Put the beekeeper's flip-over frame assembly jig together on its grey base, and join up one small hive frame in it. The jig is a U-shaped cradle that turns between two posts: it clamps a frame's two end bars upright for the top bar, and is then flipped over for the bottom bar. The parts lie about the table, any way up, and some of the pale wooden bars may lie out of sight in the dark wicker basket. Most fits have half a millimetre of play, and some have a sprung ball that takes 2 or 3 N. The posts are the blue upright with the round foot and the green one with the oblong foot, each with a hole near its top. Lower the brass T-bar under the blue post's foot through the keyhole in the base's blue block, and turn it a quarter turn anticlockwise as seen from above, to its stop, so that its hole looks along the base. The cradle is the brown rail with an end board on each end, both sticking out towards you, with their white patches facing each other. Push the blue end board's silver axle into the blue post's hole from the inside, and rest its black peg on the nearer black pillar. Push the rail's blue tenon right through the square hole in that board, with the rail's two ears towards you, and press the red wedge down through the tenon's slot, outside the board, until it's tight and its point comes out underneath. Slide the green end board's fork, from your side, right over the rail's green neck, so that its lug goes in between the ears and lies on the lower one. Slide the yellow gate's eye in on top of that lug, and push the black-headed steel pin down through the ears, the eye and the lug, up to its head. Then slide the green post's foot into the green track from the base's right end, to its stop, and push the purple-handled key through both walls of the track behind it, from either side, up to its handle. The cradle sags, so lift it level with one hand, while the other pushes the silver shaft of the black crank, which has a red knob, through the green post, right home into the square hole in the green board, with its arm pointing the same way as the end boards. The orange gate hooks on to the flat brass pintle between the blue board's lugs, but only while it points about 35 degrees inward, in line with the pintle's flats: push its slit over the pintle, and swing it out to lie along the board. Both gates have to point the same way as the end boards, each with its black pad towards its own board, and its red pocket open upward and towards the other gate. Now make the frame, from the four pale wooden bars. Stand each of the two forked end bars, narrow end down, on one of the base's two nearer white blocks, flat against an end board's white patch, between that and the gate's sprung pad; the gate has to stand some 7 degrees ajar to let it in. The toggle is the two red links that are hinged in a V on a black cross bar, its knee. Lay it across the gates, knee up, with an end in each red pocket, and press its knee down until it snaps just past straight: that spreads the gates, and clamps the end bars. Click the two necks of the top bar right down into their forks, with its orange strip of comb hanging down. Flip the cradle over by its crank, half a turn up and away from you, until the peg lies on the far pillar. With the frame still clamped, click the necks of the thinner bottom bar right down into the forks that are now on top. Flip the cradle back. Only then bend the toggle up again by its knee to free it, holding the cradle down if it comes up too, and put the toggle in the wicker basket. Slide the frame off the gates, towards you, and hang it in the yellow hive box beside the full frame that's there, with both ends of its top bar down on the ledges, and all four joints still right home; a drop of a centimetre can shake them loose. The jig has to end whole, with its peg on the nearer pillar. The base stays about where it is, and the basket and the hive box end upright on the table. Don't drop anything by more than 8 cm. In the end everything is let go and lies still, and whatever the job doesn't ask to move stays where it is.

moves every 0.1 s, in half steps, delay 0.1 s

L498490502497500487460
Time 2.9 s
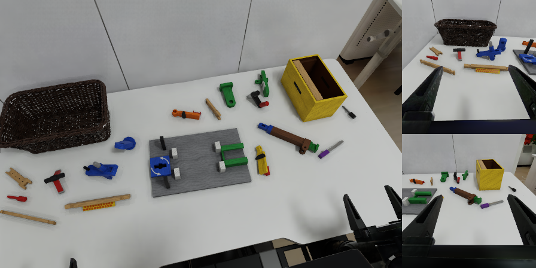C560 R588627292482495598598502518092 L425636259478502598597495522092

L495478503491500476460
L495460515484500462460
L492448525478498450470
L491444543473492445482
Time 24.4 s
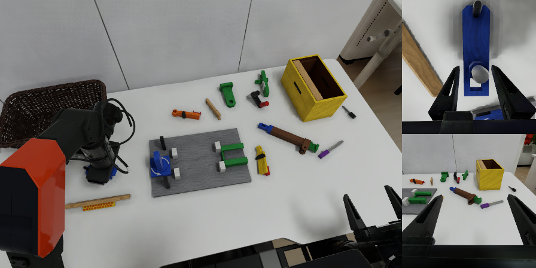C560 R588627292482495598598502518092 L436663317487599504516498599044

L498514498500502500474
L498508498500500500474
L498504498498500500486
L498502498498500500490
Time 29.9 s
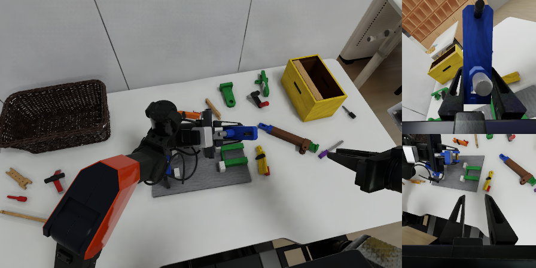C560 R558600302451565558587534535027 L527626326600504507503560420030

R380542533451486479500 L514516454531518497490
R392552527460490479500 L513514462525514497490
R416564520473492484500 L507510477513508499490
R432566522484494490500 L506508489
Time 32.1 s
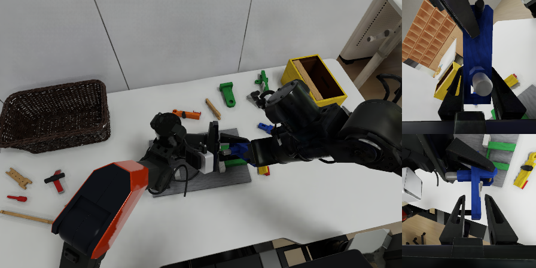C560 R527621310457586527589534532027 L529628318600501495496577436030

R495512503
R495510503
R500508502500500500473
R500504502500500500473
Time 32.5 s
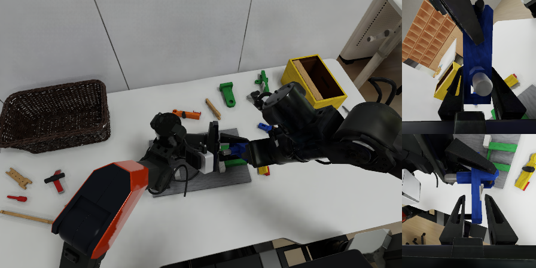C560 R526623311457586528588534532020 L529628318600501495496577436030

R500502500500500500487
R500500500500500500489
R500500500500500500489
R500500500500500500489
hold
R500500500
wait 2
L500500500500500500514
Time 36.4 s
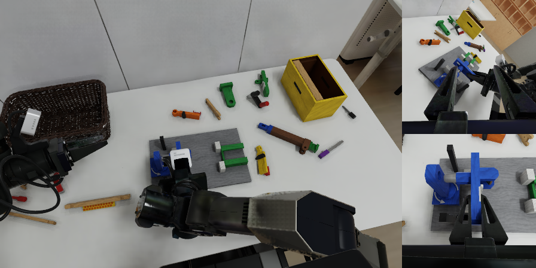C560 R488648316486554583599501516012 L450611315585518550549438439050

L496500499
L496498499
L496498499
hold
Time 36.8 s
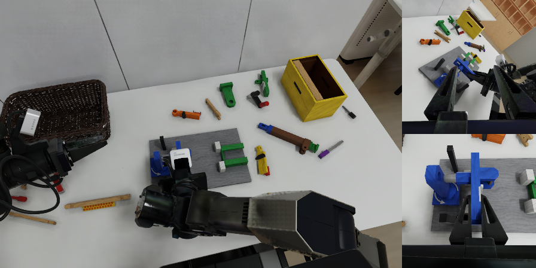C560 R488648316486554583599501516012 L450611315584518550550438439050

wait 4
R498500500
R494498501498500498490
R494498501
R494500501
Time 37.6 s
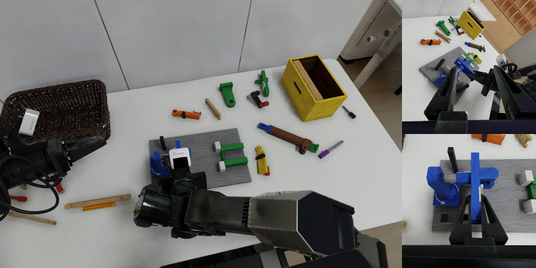C560 R487647316486554583599501515012 L450611315584518551550438439050

R498504500
hold
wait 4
R496502499
R494502499
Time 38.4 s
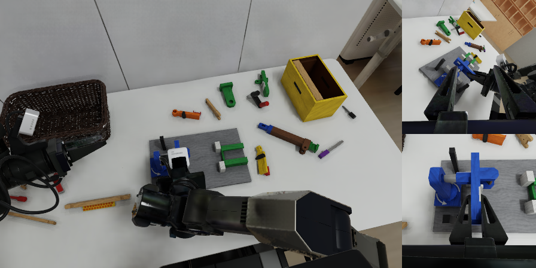C560 R487647316487554583599501515012 L450611315584518551550438439050

R492500498
R492500498
R490500498
R491500496
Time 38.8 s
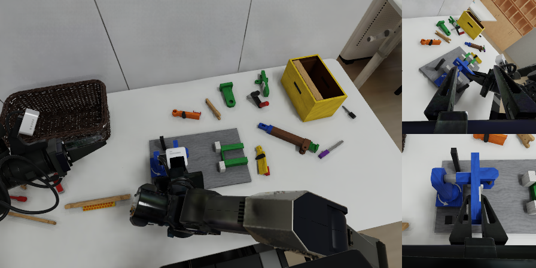C560 R486647316487554583599501515012 L450611315584518551550438439050

R487500495
R482500496502500500490
R482502496
R484502497504500501490
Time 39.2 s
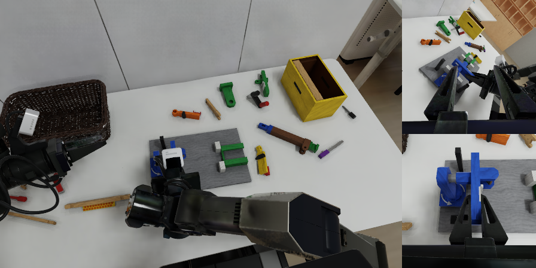C560 R483647316487554583599501515012 L450611315584518551550438439050

R488502497506500501490
R490502498
R490502498
R490500498
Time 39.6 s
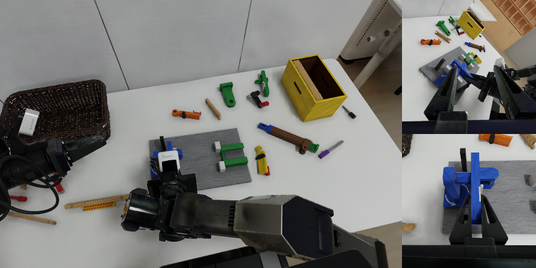C560 R482647316487552584599501515012 L450611315584518551550438439050

R490502498
R492502498
R494502499
R494500499
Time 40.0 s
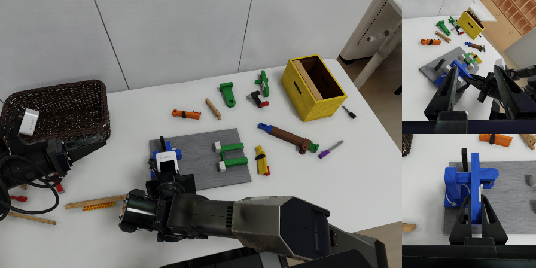C560 R481647315488552585599500514012 L450611315584518551550438439050

R494500499
R494500499
R494500499
R494500499
R494500499
R498502500500500500490
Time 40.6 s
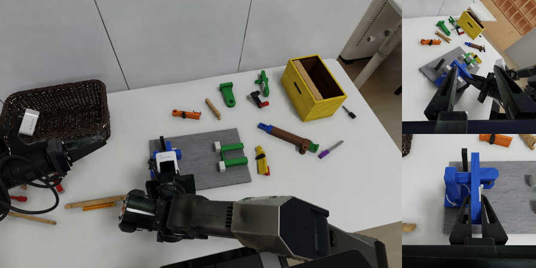C560 R481647315488552585599500514012 L450611315584518551550438439050

R500502498
R500502500500500500514
R500502500500500500512
R500502500500500500508
R504502499
hold
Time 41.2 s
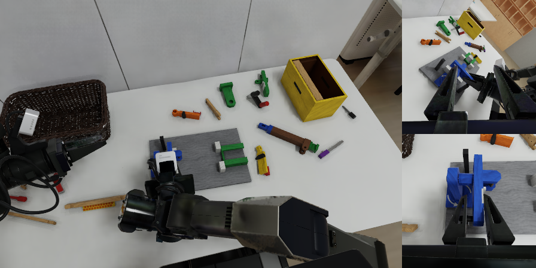C560 R480647315487551585599501514022 L450611315584518551550438439050

hold
R503490484
R505480470
R502470455
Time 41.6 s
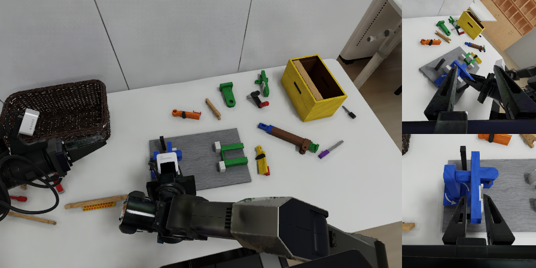C560 R482647314489552585599499513022 L450611315584518551550438439050

R503466449
R514460466497502505500
R524456485492508510500
R548450525483518521500
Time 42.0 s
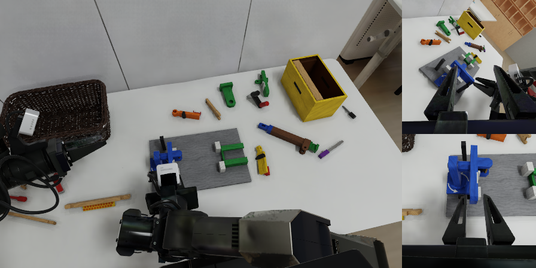C560 R484642306489553584599501512022 L450611315584518551550438439050

R567446560477528530500
R591438581476536534512
R599438581478538536512
R607438573477540538506
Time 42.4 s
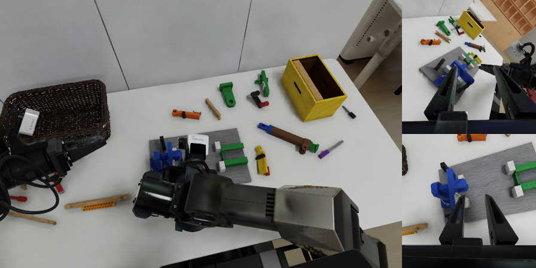C560 R495634315492565576598520492030 L450611315584518551550438439050

R611440565477540540500
R616446558476542542500
R620452551478544544500
R617466544478546544500
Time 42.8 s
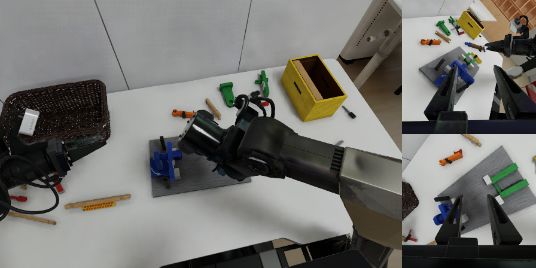C560 R515626326492577564583541461033 L450611315584518551550438439050

R614478541476546544500
R606498540474546541500
R600512538475548540500
R593530535473548537500
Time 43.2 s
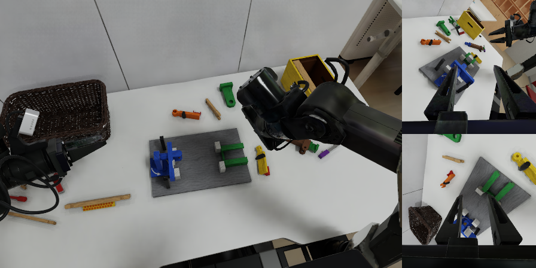C560 R533625334485585551551551431033 L450611315584518551550438439050

R588542536473548537500
R584558535470548534500
R581570532468548534500
R579578530468548534500
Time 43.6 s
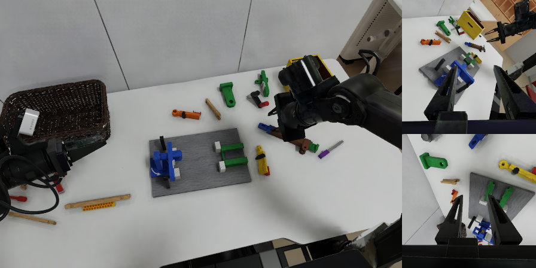C560 R548634339476589539513543411033 L450611315584518551550438439050

R578582525468548536500
R579580515468546536500
R576574509470546534500
R567562502473540531500
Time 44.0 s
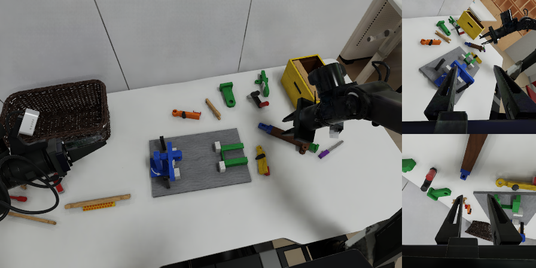C560 R560648343462588530475521406033 L450611315584518551550438439050

R558552498477534528500
R544538497483528521500
R533528497488520516500
R519514498494510507500
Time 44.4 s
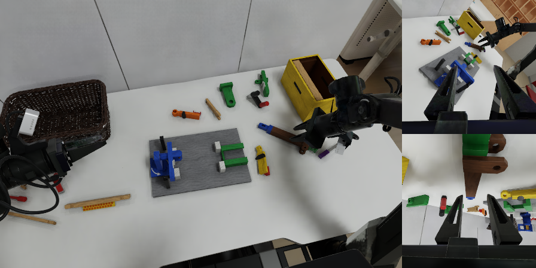C560 R569657343452584527453502411033 L450611315584518551550438439050

R512506501
R504502501
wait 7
R497514503
R492526507498502500500
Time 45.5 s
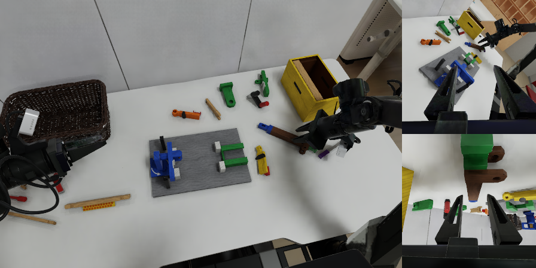C560 R571658343452583527451500413033 L450611315584518551550438439050

R485534505
R481534504
R481528502
R485522501
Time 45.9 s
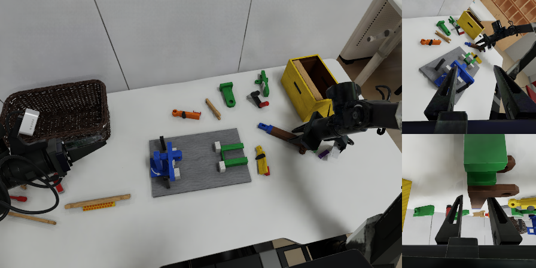C560 R569663345452583528449499414033 L450611315584518551550438439050

R490514500500498500475
R492506498500498500475
R494502499500498498487
R495502497500498500490
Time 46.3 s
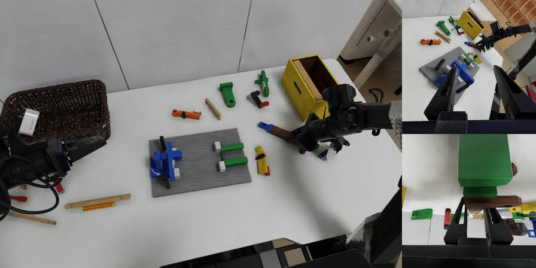C560 R568666346452583528449499414020 L450611315584518551550438439050

R495502497500498500490
R497502497498498500490
R497488497
R496474499
R498464502
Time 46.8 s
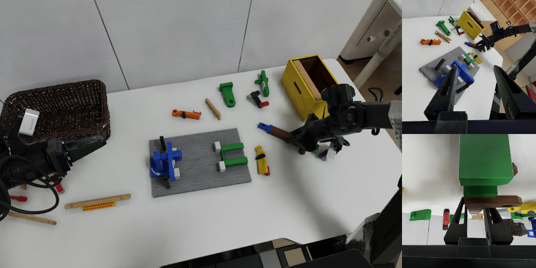C560 R568665345452584525449497414020 L450611315584518551550438439050

R501458506
R501470506506500499490
R501482506506502499490
R502492502
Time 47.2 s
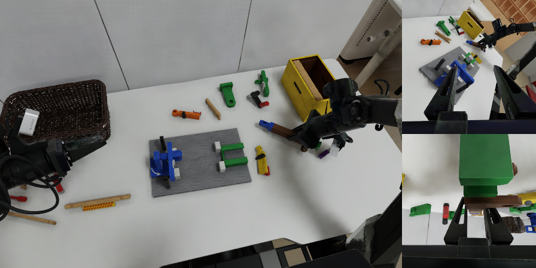C560 R567661345453584525449497414020 L450611315584518551550438439050

R500492502
R502494502
R502494502
R502494502
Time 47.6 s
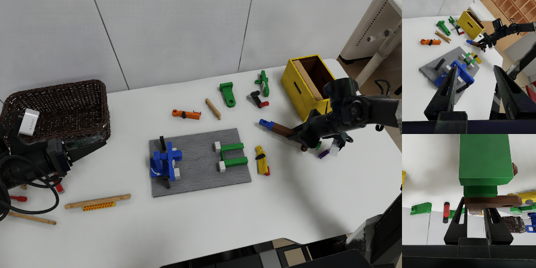C560 R567660345453584526449498414020 L450611315584518551550438439050

R500496502
hold
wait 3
R467494503500488502490
R434490504502478502490
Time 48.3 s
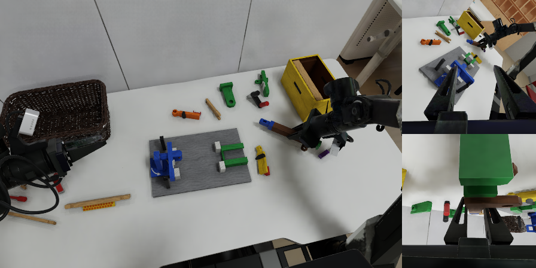C560 R567659345453584526450499414020 L450611315584518551550438439050

R399484502502466502490
R380486494499460504490
R372484486501458504490
R370488475501458504490
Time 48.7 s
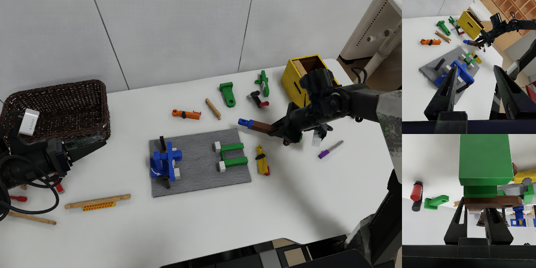C560 R549655345446582518469500405020 L450611315584518551550438439050

R371488463499458504490
R375488456499458504490
R382492449499462504490
R391494445497464503490
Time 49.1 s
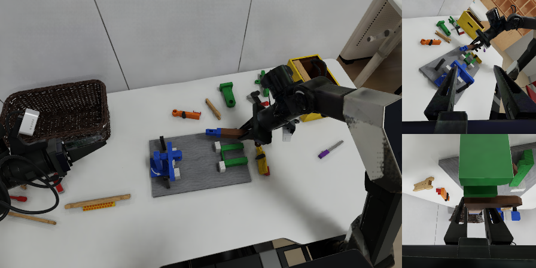C560 R525651339440580503495500400020 L450611315584518551550438439050

R414498452498474502490
R432500466498482500490
R455502482498490500490
R465504492
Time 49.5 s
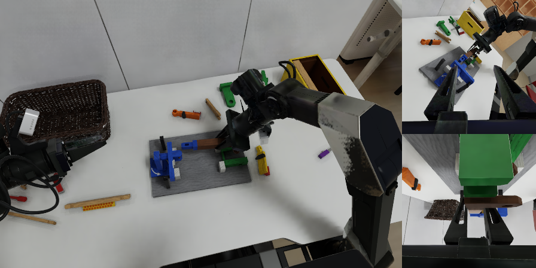C560 R510649331440579493511500401020 L450611315584518551550438439050

R482506496
R493506496
R498504500
R498504500
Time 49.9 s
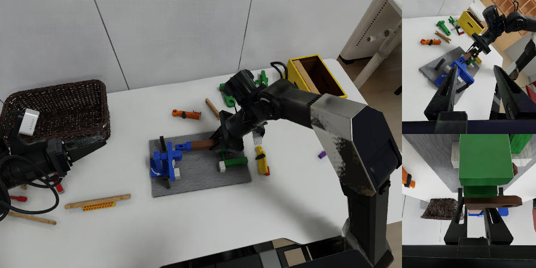C560 R507650331439579492512500401020 L450611315584518551550438439050

R498504500
R500504498
R500504498
hold
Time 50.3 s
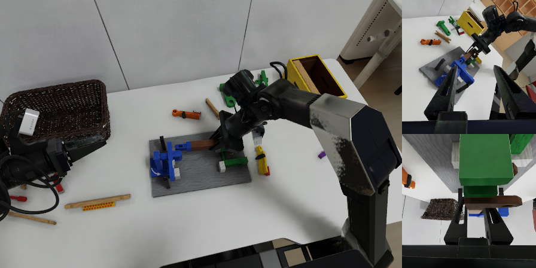C560 R507650331440579492512499401020 L450611315584518551550438439050

hold
R496502499
R495502497
R495502497
R494500499
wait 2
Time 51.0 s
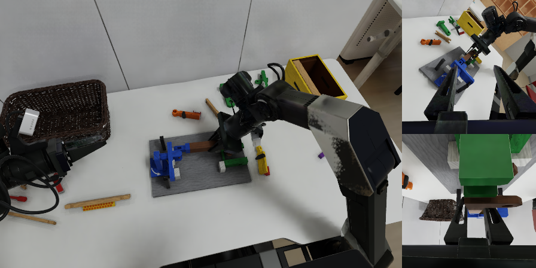C560 R506650330440579491512498401020 L450611315584518551550438439050

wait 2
R500498502
R502496500
R498496502
R494498501
R494500499
R493504496
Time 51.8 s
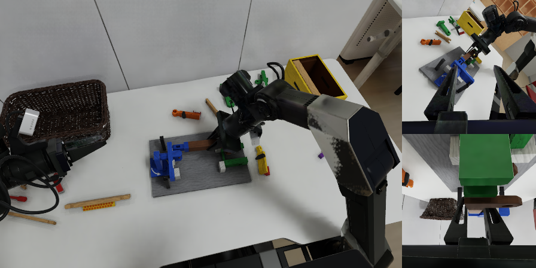C560 R505650330439579492512499401020 L450611315584518551550438439050

R492502498
R492500498
R490500498
R486500497
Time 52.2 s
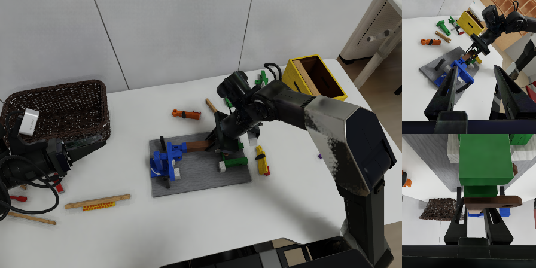C560 R503650330440579492512499401020 L450611315584518551550438439050

R486500497
R486500497
R486502497
R486500497
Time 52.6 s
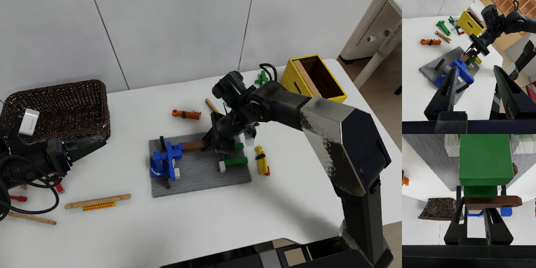C560 R501650330440579492512499401020 L450611315584518551550438439050

R486500497
R484500497
R486502497
R489502495
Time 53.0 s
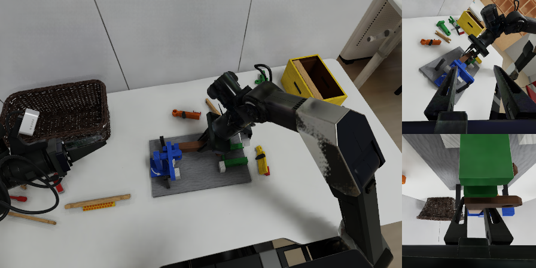C560 R498650330440579492512499401020 L450611315584518551550438439050

R492500498
R492500498
R492502498
R495502497
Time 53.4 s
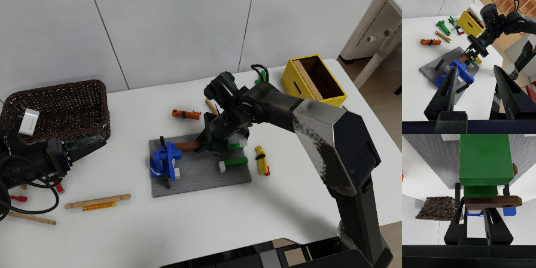C560 R497650329440579492512499401020 L450611315584518551550438439050

R495502497
R495502497
R495502497
R495502497
R495502497
R497502497
R496502499
R496502499
R496502499
R496502499 L486506507487486503477
R496502499 L472512514474472507477
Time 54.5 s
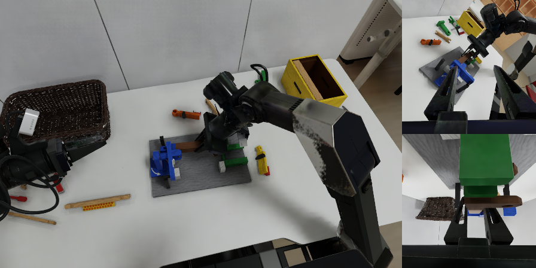C560 R497649329440580492512499401020 L449611316583520552552437442045

R497502497 L459510509465462511488
R496502499 L452512506460456514500
R496502499 L444512494458452513500
R497502497 L440512485460450514500
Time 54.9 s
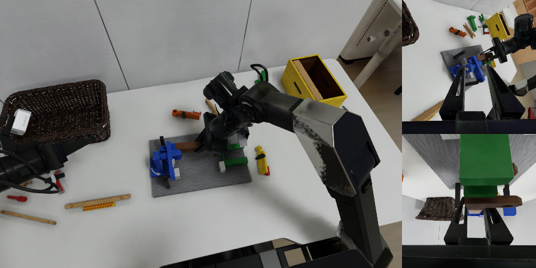C560 R497649329440580492512499401020 L440616317563542565569431478029

R496502499 L435520478462448514500
R496502499 L434526475462450514500
R496502499 L428540474462448516500
R496502499 L421548476463446518500
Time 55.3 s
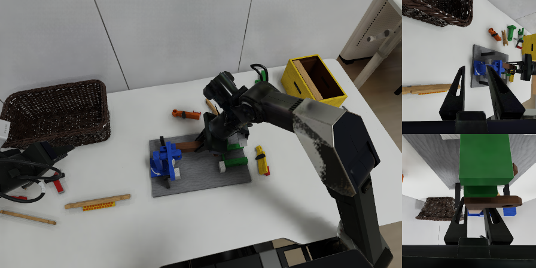C560 R497649329440580492512499401020 L426622313531567567575440526029

R496502499 L419560476467446519500
R496502499 L416568480467446521500
R496502499 L416586481468448524500
R496502499 L418596484470448526500
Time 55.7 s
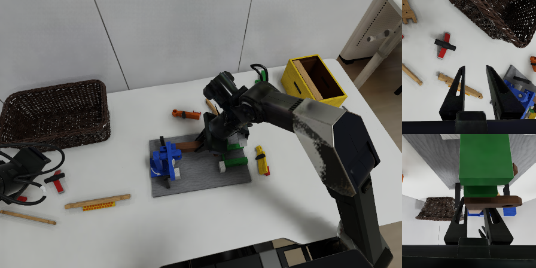C560 R497649329440580492512499401020 L408632308493583555564461567029

R496502499 L421600478472448527500
R496502499 L425598477475450529500
R496502499 L439584472479458530500
R496502499 L451572471481464529500
